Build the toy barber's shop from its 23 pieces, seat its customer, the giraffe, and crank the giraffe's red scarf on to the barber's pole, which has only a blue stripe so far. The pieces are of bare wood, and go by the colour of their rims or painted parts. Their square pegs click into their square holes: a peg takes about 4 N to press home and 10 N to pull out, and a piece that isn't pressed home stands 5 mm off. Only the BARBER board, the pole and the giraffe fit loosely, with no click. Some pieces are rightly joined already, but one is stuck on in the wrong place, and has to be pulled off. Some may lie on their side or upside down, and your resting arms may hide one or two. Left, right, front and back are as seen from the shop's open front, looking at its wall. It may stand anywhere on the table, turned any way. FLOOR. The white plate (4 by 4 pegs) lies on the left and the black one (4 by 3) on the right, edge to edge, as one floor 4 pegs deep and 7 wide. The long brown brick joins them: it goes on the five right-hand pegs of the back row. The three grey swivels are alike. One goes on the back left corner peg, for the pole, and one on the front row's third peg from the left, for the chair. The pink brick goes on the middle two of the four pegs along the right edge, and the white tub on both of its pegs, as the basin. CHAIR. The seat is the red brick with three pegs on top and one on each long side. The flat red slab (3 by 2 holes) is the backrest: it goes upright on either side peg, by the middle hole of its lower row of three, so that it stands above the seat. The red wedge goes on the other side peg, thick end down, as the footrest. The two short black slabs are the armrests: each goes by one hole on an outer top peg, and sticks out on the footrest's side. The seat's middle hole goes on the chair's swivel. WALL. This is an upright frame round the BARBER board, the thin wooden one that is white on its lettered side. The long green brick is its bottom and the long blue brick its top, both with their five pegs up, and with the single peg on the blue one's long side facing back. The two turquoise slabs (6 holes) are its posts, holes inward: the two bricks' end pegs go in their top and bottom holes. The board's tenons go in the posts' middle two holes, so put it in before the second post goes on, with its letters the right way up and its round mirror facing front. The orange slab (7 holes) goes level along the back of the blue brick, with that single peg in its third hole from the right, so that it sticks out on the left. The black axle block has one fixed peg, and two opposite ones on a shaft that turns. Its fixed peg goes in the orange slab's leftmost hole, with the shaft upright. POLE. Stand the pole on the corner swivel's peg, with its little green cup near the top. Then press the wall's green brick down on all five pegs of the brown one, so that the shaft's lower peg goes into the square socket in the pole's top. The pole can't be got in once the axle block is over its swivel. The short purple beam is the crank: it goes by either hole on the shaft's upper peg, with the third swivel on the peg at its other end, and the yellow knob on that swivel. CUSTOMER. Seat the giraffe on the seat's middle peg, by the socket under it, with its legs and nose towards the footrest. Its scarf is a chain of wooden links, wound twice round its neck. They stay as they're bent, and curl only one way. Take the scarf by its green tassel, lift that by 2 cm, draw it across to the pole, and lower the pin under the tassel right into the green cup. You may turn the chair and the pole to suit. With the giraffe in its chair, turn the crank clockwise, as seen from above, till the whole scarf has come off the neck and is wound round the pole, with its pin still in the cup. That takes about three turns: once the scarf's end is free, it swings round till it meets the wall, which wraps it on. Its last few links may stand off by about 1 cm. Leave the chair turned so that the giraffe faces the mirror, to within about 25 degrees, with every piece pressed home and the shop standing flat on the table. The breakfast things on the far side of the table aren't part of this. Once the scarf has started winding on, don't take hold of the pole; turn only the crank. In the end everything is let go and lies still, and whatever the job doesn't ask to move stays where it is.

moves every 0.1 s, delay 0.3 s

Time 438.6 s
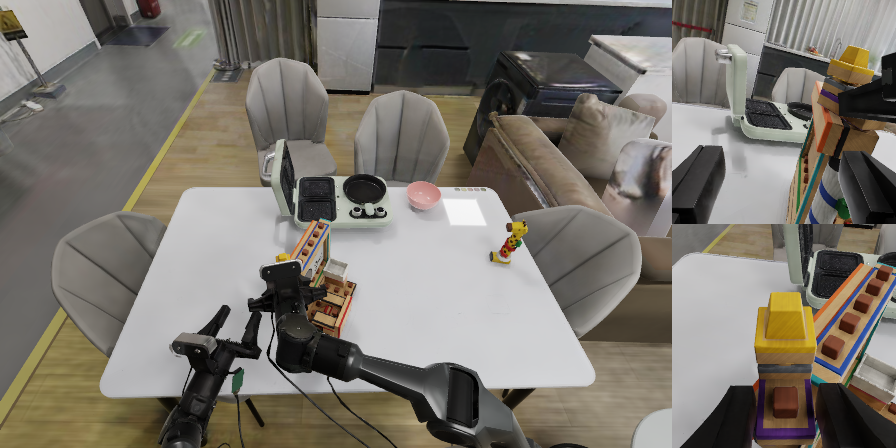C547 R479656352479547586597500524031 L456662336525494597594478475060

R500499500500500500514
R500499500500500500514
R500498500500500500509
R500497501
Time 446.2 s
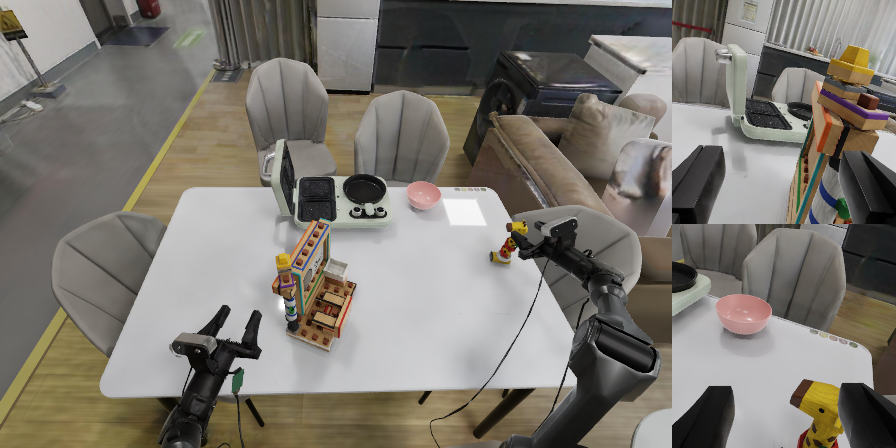C547 R638668404471529591592483534054 L456662336525494597594478475060

R530510498507501514500
R530513500507502514500
R526509504508502514500
R519501506509502512500
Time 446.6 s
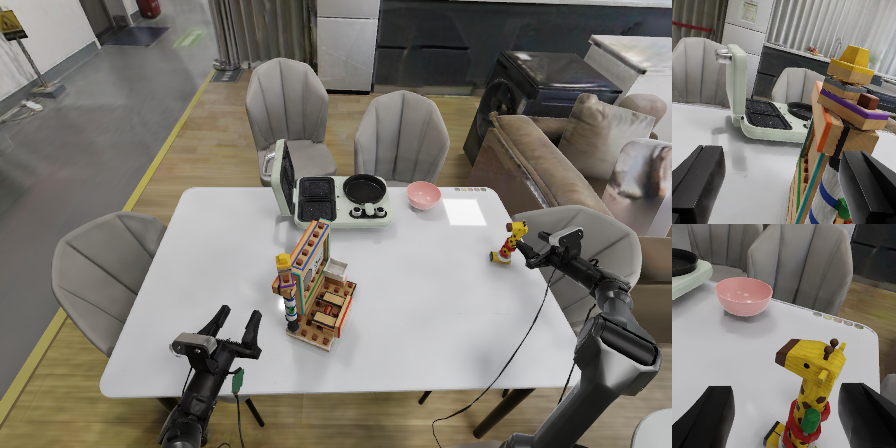C547 R645677402467530590592488537054 L456662336525494597594478475060

R512493512509503511500
R507486517510503510500
R504483519510503510500
R502481518510503510500
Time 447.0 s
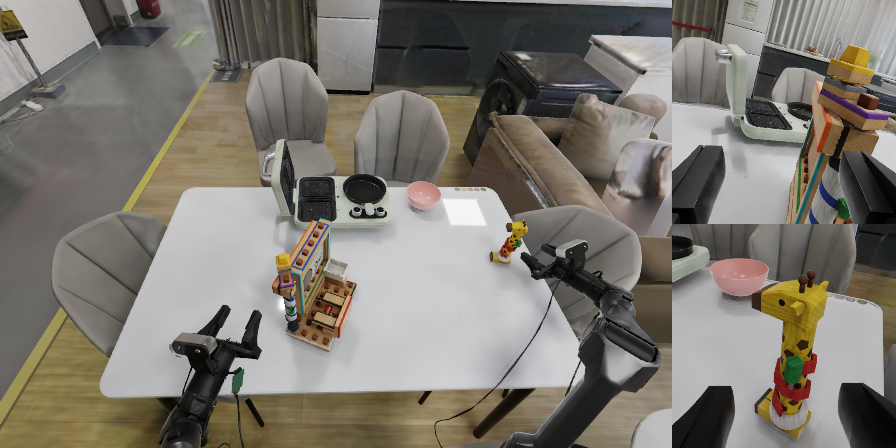C547 R651688402464531588592495539054 L456662336525494597594478475060

R501480517509504510500
R501478517509504510500
R501478517509505510500
R502478517509505510500
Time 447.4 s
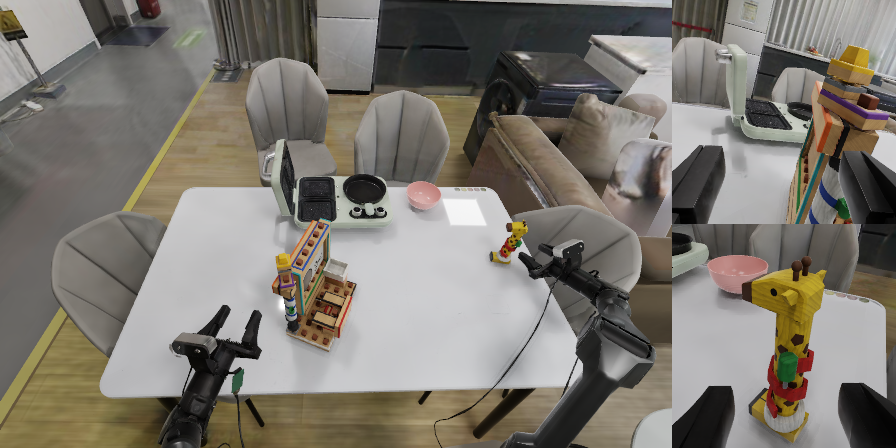C547 R651690404463530588591495540054 L456662336525494597594478475060

R502478517509505510500
R503477515509505510500
R504476512509505510500
R505476510510505509500
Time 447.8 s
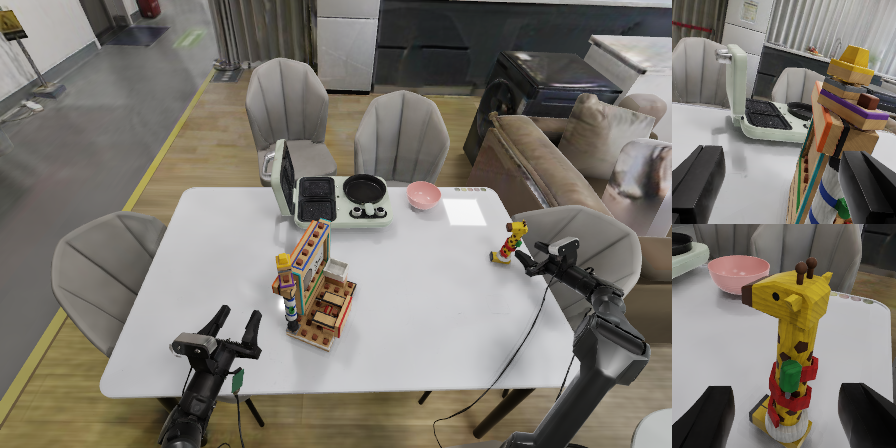C547 R650691407463530588591495541054 L456662336525494597594478475060

R505476509510505509500
R505476509509505509500
R505476509509505510500
R505477508509505509500
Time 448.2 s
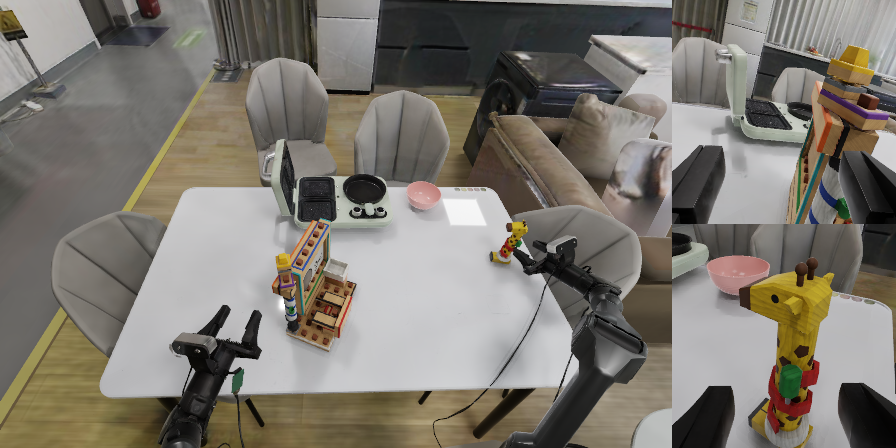C547 R649691408463530588591495541054 L456662336525494597594478475060

R504480507508504508500
R503484505506503507500
R502488503505502505500
R501491502503501503500
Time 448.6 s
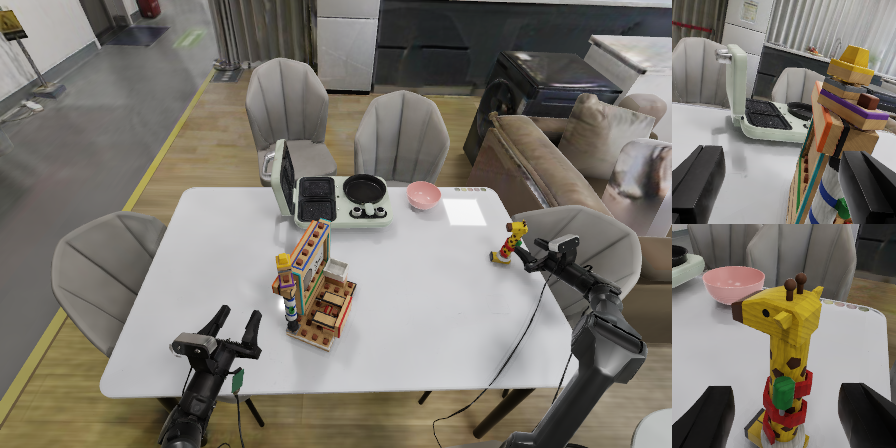C547 R650689409464526589592497538054 L456662336525494597594478475060

R500495501
R500498500
hold
hold
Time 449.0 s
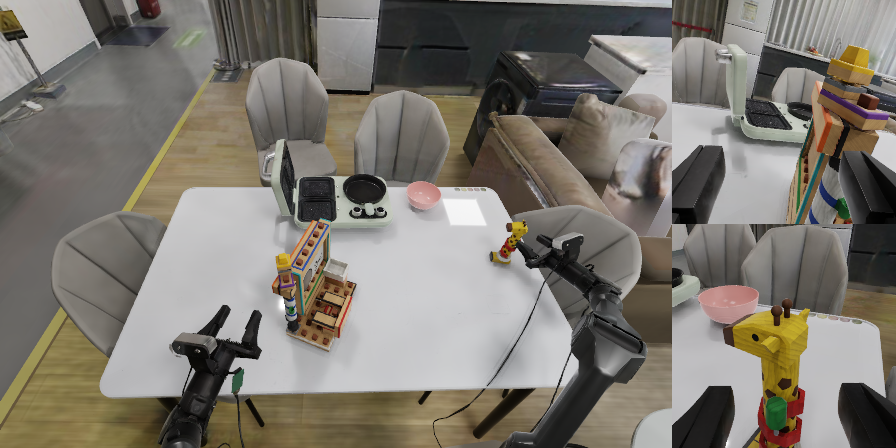C547 R651686411465521591593500536054 L456662336525494597594478475060

hold
R498501504
R497503508500499500500
R494505514499498500500
R494507516
R495507513
R497506511
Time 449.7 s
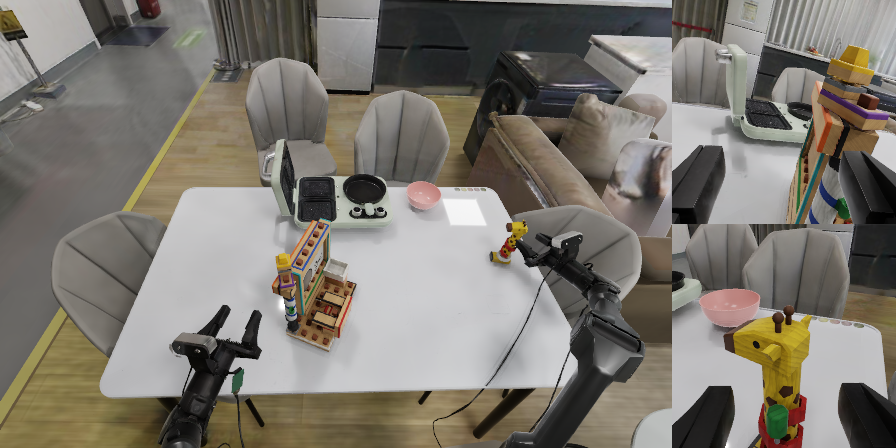C547 R650686412464520591593500537054 L456662336525494597594478475060

R499505510
R500504510
R500504509
R501503506
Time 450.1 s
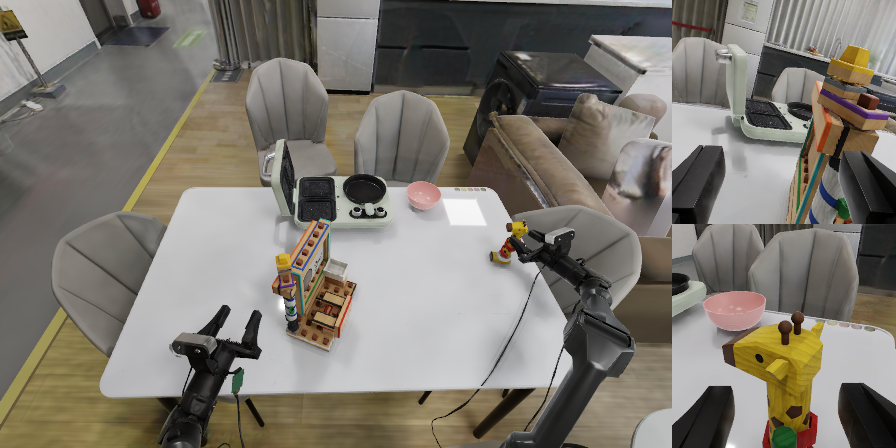C547 R647687417462520590592501539054 L456662336525494597594478475060

R501503506
R502503507
R502503506
R502503504
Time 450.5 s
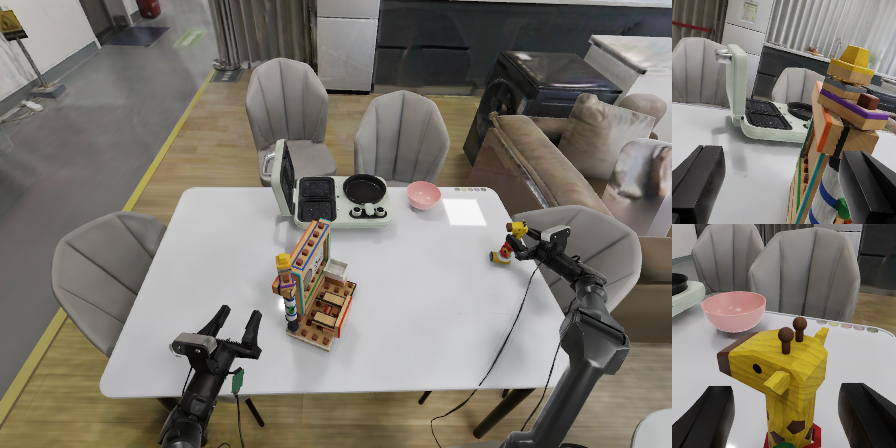C547 R646688419462520590592501539054 L456662336525494597594478475060

R503502502
R504501501499501498460
R504501501499501498460
R503501501500501498474
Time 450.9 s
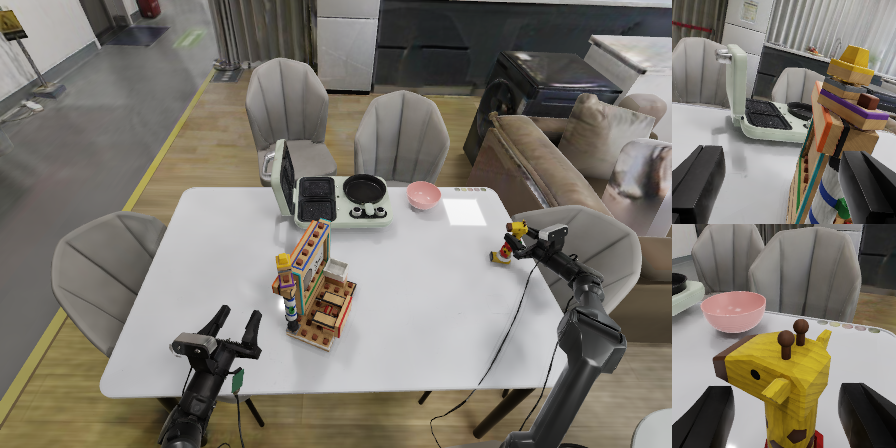C547 R645688420461520590592501539054 L456662336525494597594478475060

R502501500500501499486
R501501500500500499487
R502501500500500499487
hold
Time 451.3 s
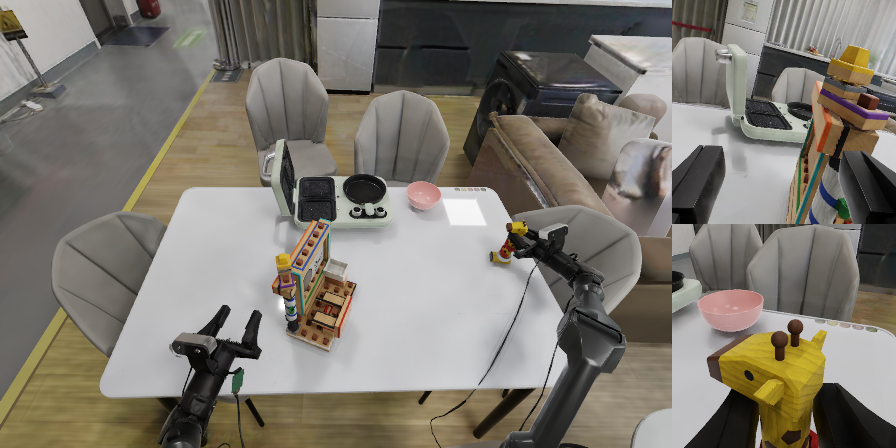C547 R646688421462521590592501539027 L456662336525494597594478475060

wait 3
R501487500 L505506499499502503500
R500474500502500500490 L510512499498505507500
R494464499 L516519497497509511500
R487453498504499502490 L522524495497512514500
R475446497506498504490 L524525494498513515500
R463442496509496506490 L524524494498513514500
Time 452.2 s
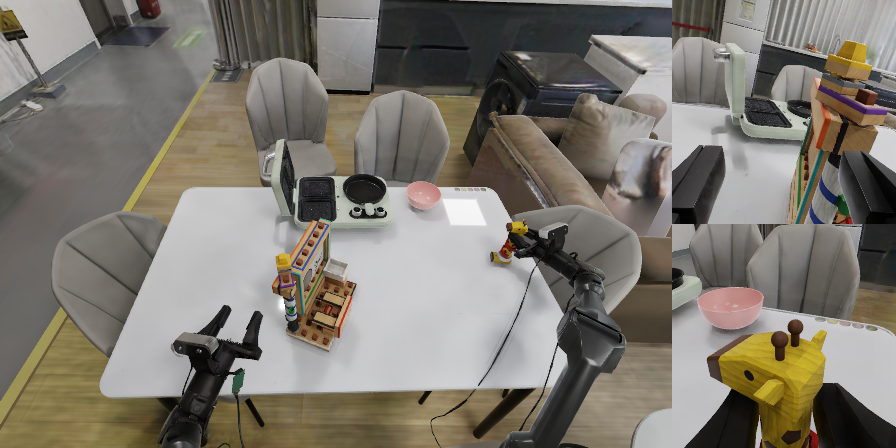C547 R646688421462523590592500539027 L458664336528497596594483472060

R461447496509496507490 L523518493499512511500
R458451494510496507490 L523515493500512510500
R456453492510496507490 L522515493500512510500
R456453489510496508490 L522516493500512510500
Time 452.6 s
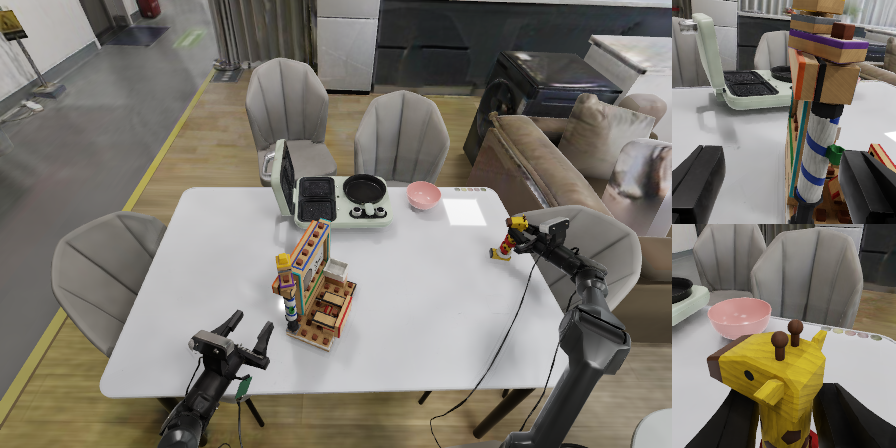C547 R641680419461521590592501539027 L463671336538507592593495463060

R467459492509497506490 L517511494500509507500
R467460490510497507490 L517511494500509507500
R464461486510497507490 L518514494500509508500
R458460483510497508490 L519518494499510511500
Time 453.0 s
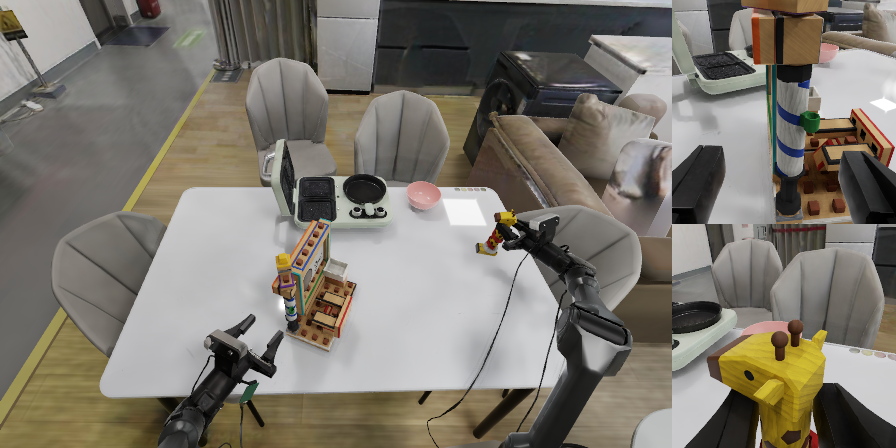C547 R629673417458516589591504542027 L469677335547514587588503453060

R466463487509497507490 L514513495499508508500
R465462489511497506490 L513514496499507508500
R462461490512497506490 L516515496499509510500
R458461489513497506490 L518518495499510512500
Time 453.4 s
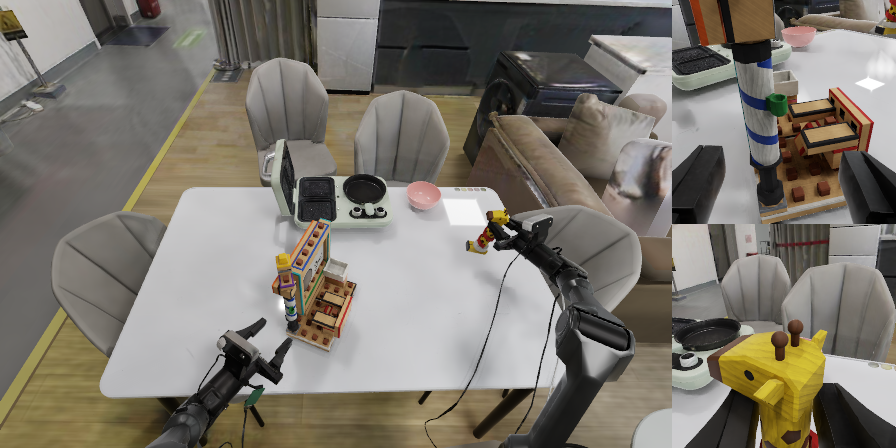C547 R619668413457510590590506542027 L474681334553519582582510444060

R455457492514496506490 L517518496499510512500
R453455494516495506490 L516518496499509511500
R452453496517495506490 L516517496499509510500
R466461496514496505490 L511511496499506507500
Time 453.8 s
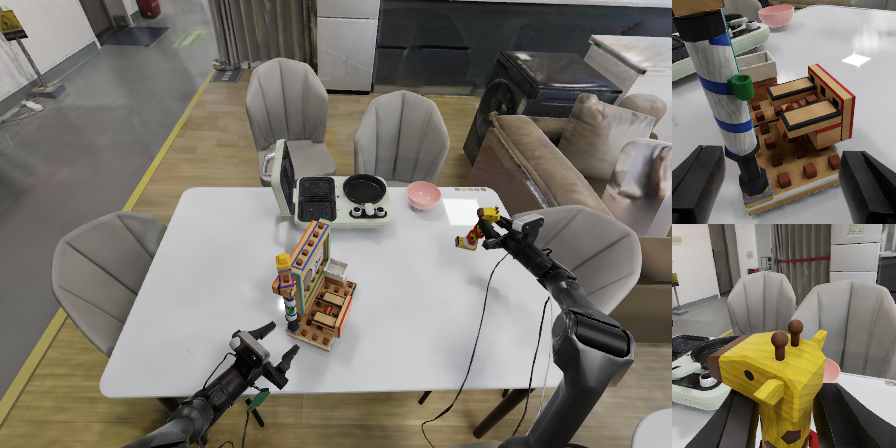C547 R609663411458504591591506542027 L479687333558527577575517436060

R466460495514496505490 L509509497499505506500
R463459494515496505490 L509508497500505506500
R457455493517496505490 L510509496500506507500
R463458492516495505490 L508507497500505505500
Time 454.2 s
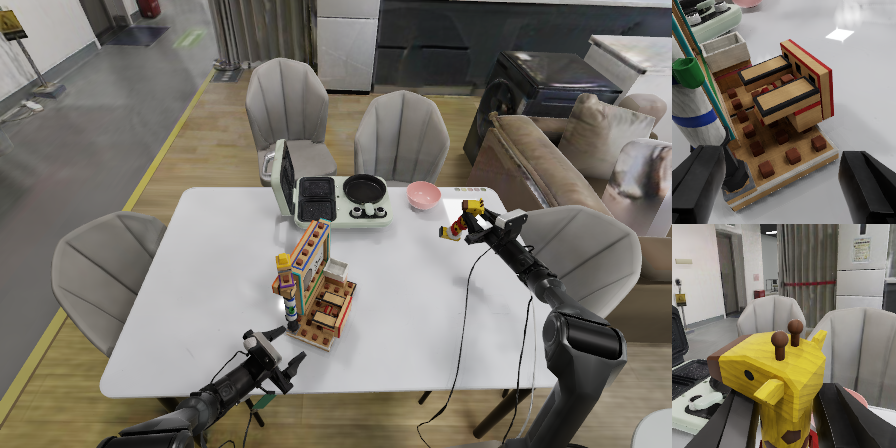C547 R597656411457494590590504543027 L483692332562535570567523430060

R462457490516496506490 L505504498500503503500
R460455488517497506490 L503501498
R456453486518497506490 L503499498
R464456486516496505490 L502499498
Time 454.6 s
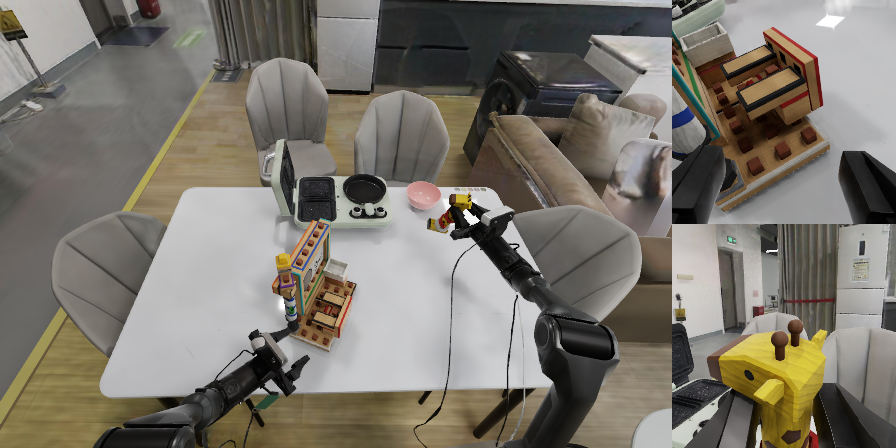C547 R588651412458487590591502542027 L485694332563539567563525427060

R463455483516496505490 L502499498
R461455481517497506490 L502498499
R456453479518498506490 L501499499
R465457480516497506490
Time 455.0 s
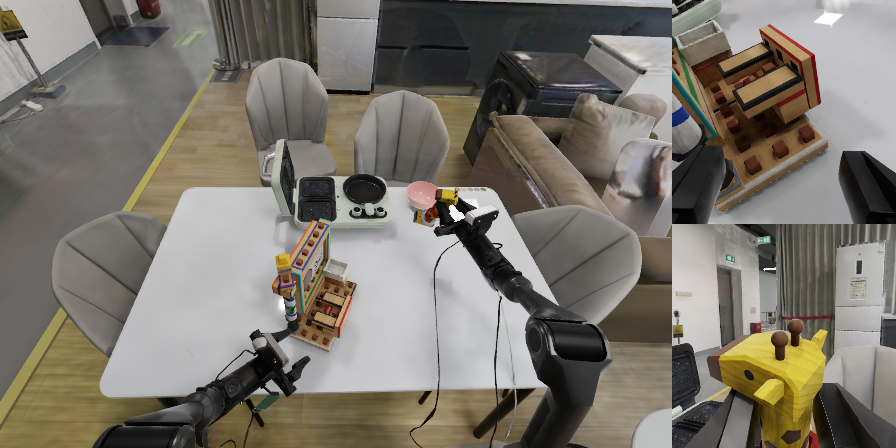C547 R577647411460481590591502541027 L485695331563540567562526426060

R464457477516498506490
R463457474515499506490
R458456471516501506490
R467458475515499505490
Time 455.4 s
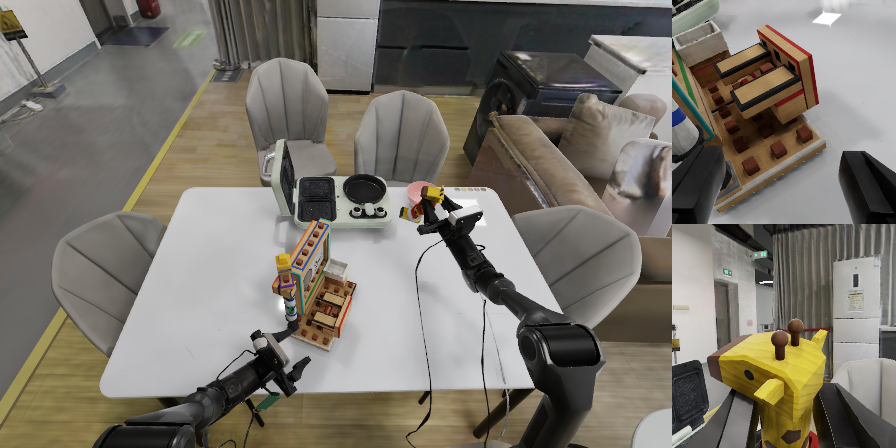C547 R566643408463475590592503538027 L486695331563540566562526426060

R468460472515500505490
R467463469513501505490
R464464466513502505490
R460467463511501504490
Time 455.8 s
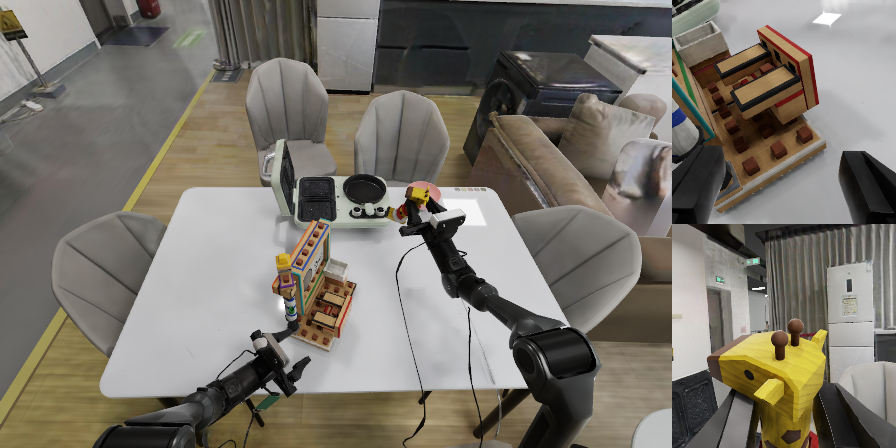C547 R555640403468473591594506534027 L486695331563540566562526426060

R462469461509502503490
R464472461508502502490
R467476461507502501490
R469479461506502500490
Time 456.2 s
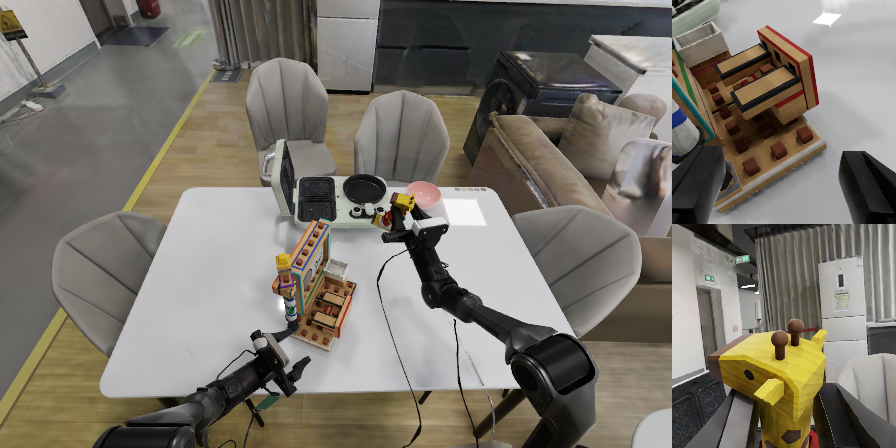C547 R545640396472476593595509530027 L486695331563540566562526426060

R470482461505502499490
R481478472508501499490
R482480473507500498490
R480484471506500497490
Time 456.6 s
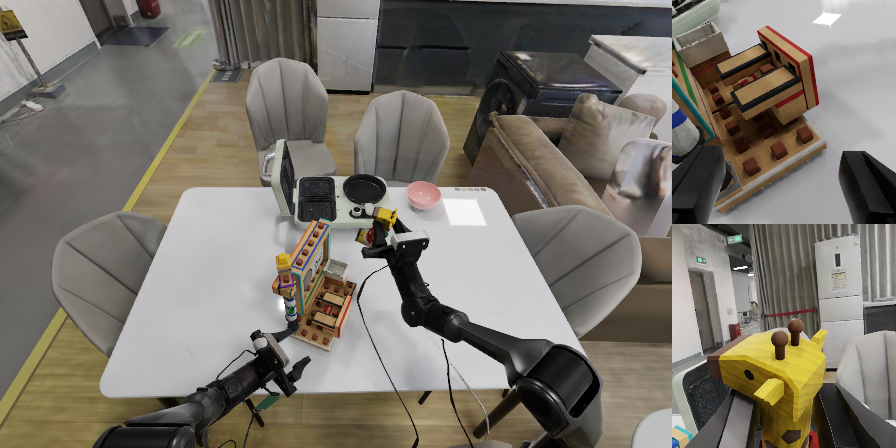C547 R534643385475485596596511527027 L486695331563540566562526426060

R476488467504500496490
R480484475506499496490
R479487480506500495490
R476491483504500494490
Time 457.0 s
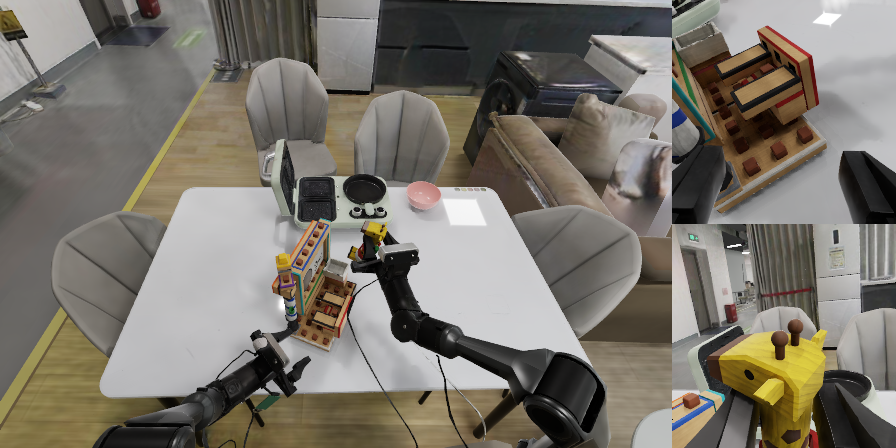C547 R527648375475496597596512525027 L486695331563540566562526426060

R473493483503500494490
R466497487503499494490
R463501491502499493490
R463502494502499492490
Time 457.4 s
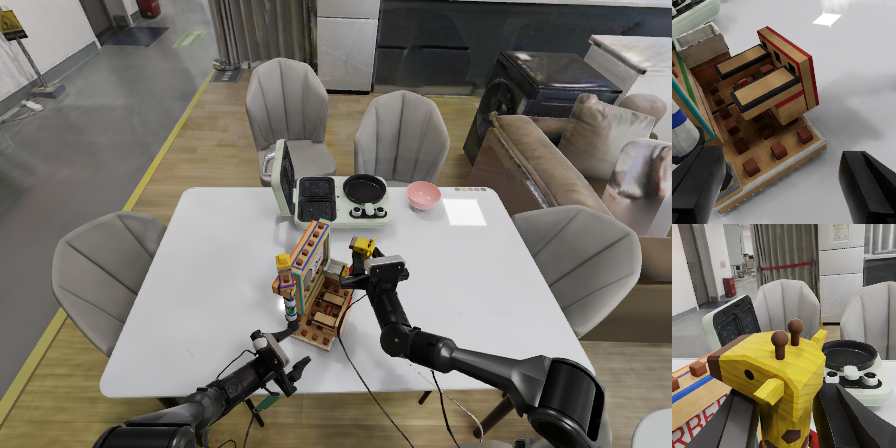C547 R521653369475505597596510525027 L486695331563540566562526426060

R472496497505499493490
R477493497506498494490
R480492497507498494490
R481490497508497494490
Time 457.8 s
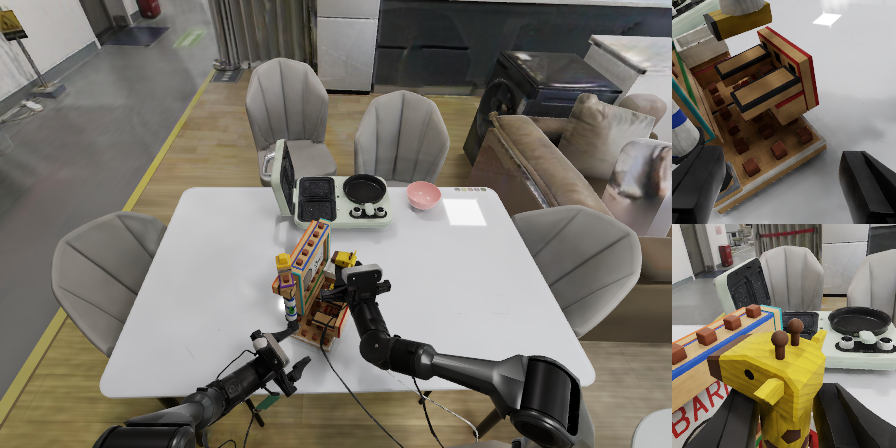C547 R512661365475518595597508524027 L486695331563540566562526426060

R481490497508497495490
R481492496508496496490
R482493497508496496490
R484495496507496496490
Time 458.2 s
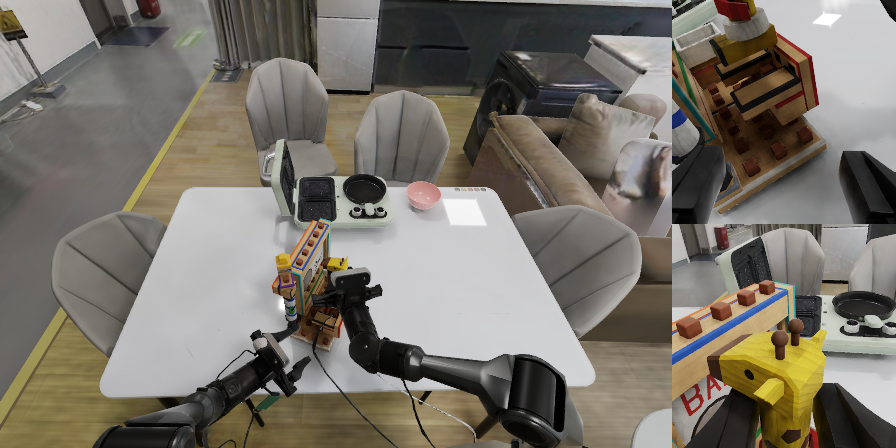C547 R508664363476523594597506523027 L486695331563540566562526426060

R488494497508496496490
R491489498509496496490
R492487498510496496490
R492487498510497496490
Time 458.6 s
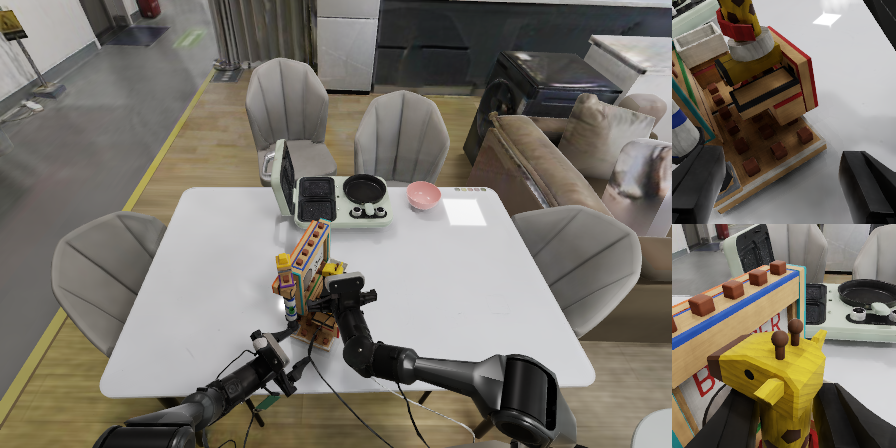C547 R505668361476527593597506523027 L486695331563540566562526426060

R492487499510497496490
R492487499510496496490
R492487499510496496490
R492487499510496496490
R492487500510496496490
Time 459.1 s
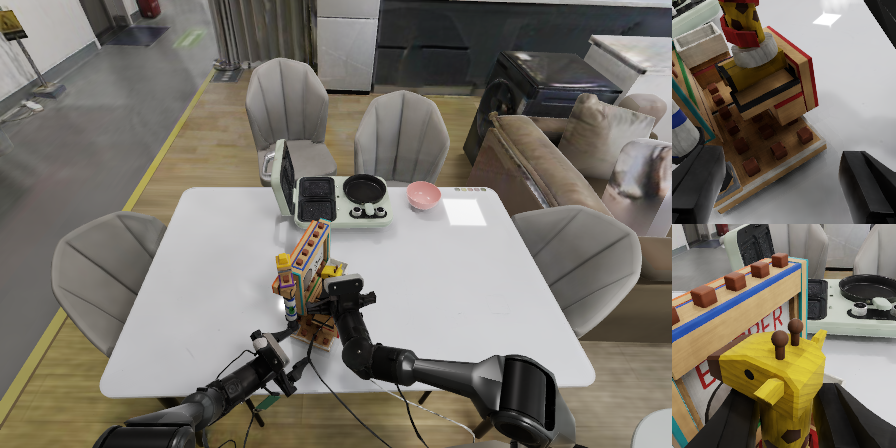C547 R505668361476527593597506523027 L486695331563540566562526426060

R492487500510496496490
R493487500510496496490
R494488501509497496490
R495488502507498497490
R497489502506498498490
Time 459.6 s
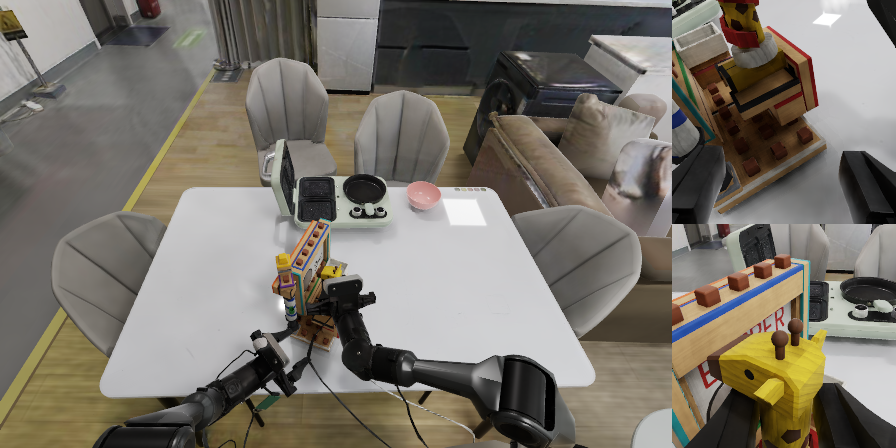C547 R504668360475526593597504525027 L486695331563540566562526426060

R498489502505499499490
R499491501504500499490
R501494501
R501496501
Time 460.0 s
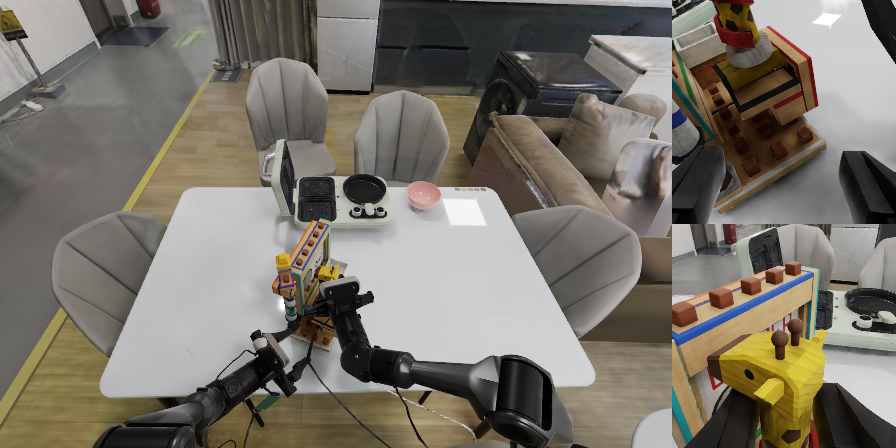C547 R503667360473522594596501527027 L486695331563540566562526426060

R500497501
R499498500
R500498500
hold
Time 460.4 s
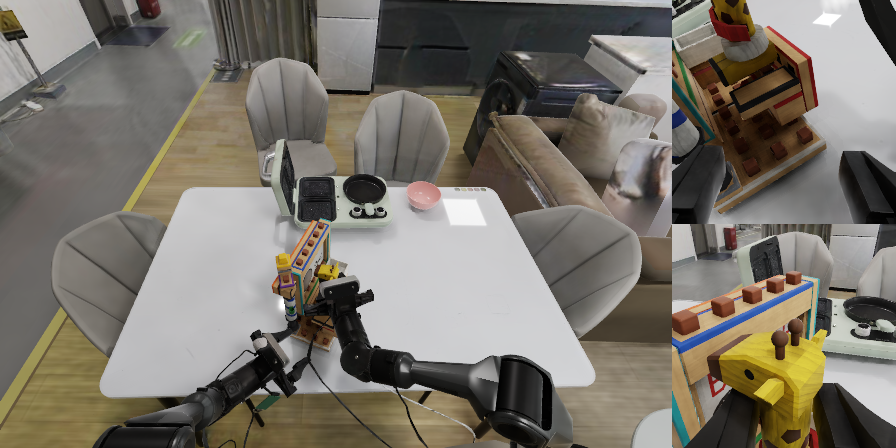C547 R503666361474520594596500527027 L486695331563540566562526426060

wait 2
R500502501498501502490
R500504502497502503490
R501505502497502502490
R501506501498502501490
R501505501
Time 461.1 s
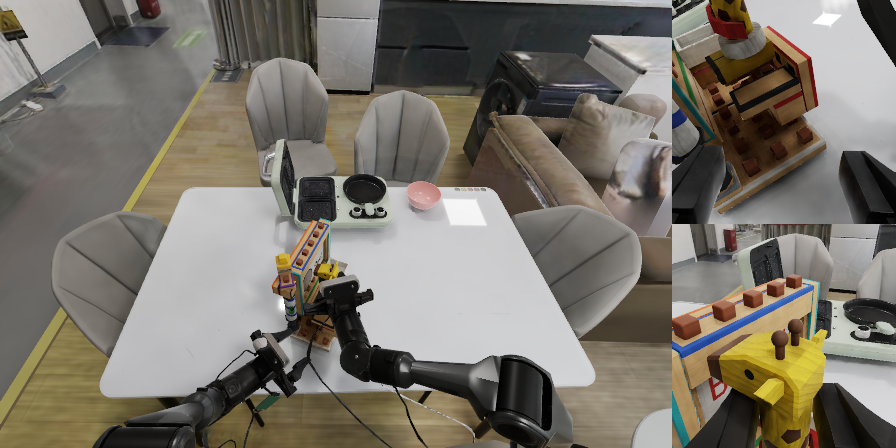C547 R503665361474520594596500527027 L486695331563540566562526426060

R501503501
R501502500
R501502500
R501502500
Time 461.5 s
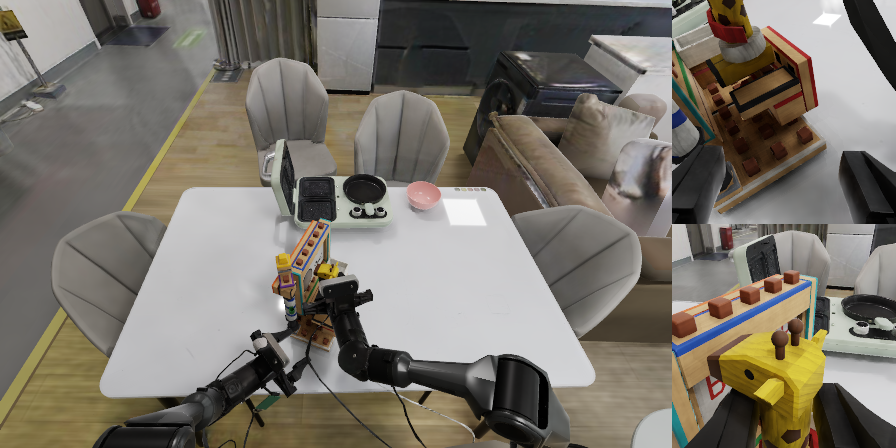C547 R503666361475521595597501525027 L486695331563540566562526426060

hold
hold
hold
hold
hold
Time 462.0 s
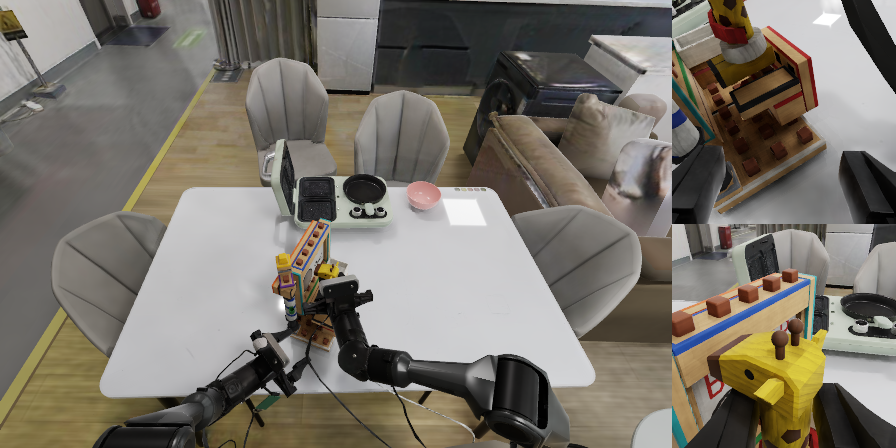C547 R503667361476521595597501525027 L486695331563540566562526426060

R500501500
R501502499
R503502498
R505502497
R505502497
R504500498
R503498499
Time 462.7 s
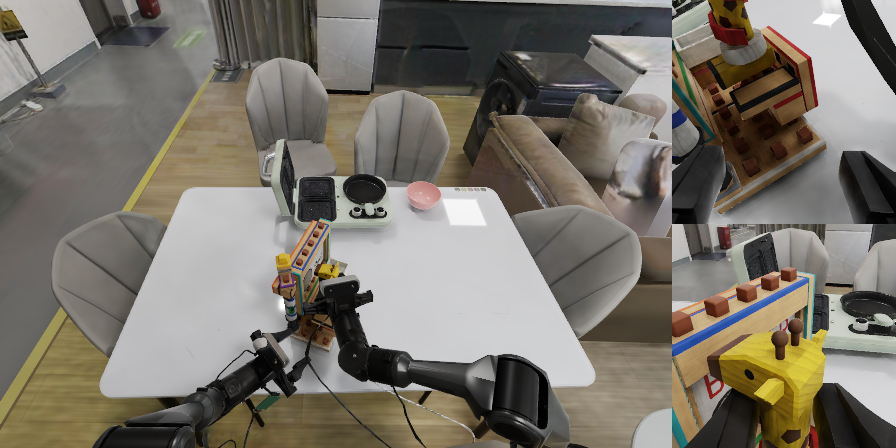C547 R504667361476522595597503524027 L486695331563540566562526426060

R502498499
R502498499
R502498498
R502498499
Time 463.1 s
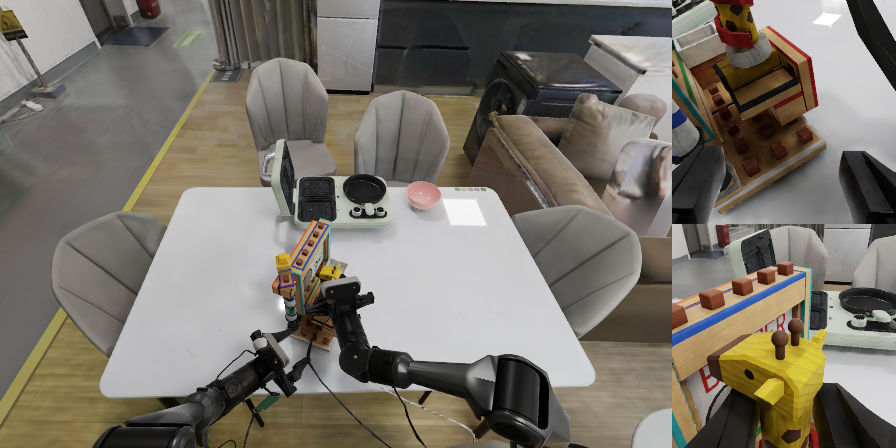C547 R504668361476522595597503524027 L486695331563540566562526426060

R501498500
R500498500
hold
hold
hold
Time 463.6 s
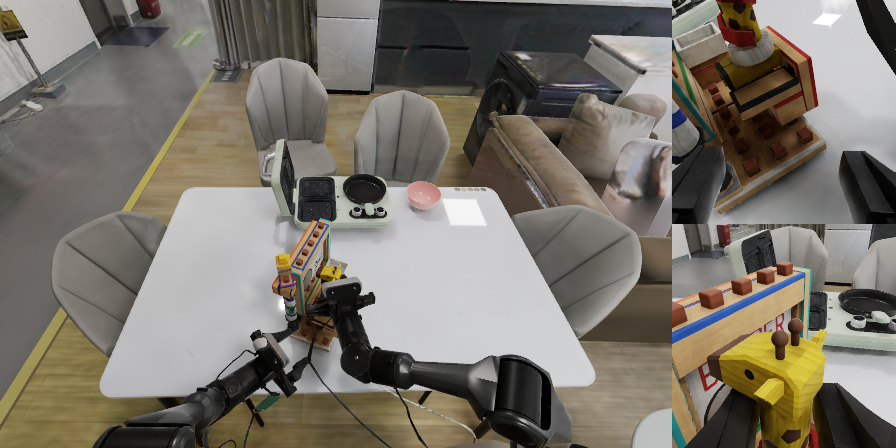C547 R505668361476522595597502524027 L486695331563540566562526426060

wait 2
R500502500
R500504500
R501504500
R501504501
R501503501
R500503500
R500503500
R500503500
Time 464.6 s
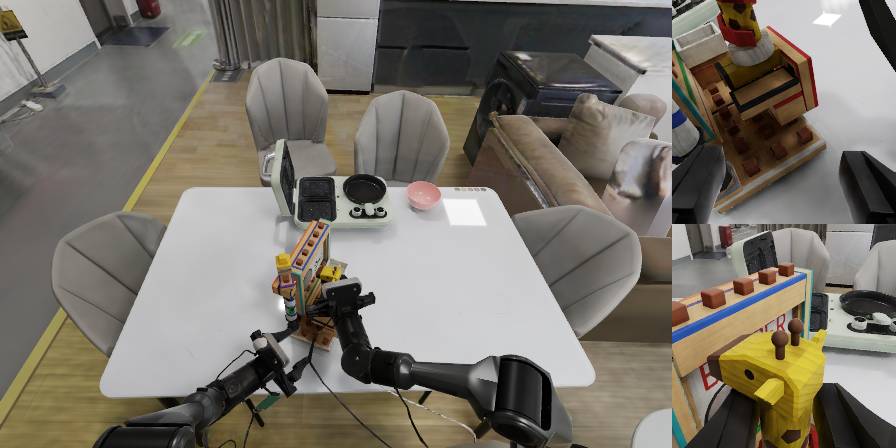C547 R505668360475521594597502525027 L486695331563540566562526426060

R500503500
R500503500
R500502500
R500502501
R500502501
